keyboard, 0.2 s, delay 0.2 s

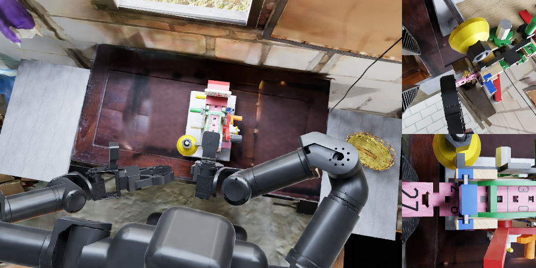R 26 1203 130, 4 96 26, 99 -1 -12, 37. L -102 1210 107, 97 21 15, 26 -83 -49, 37. Camera 1376, 0 98 19, 100 0 0

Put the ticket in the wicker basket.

R> s3 x6
